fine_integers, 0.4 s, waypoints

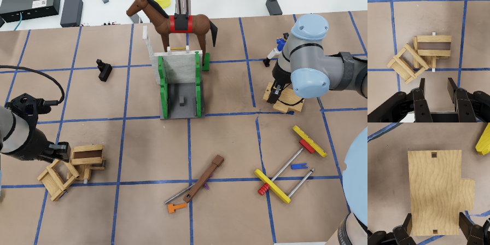R 609 -311 42, 1 0 -100, -90 44 -1, 76. L 350 344 193, 0 0 -100, 1 -100 0, 39. Camera 175 -20 791, 40 4 -91, -2 -100 -5
60900,-31062,4243,-16564,26630,-74,7573,34968,34423,19327,31393,103,18,3910

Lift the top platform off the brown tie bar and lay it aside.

62022,-34209,3699,-17528,26036,16,3602,34980,34419,19327,31393,101,19,3945
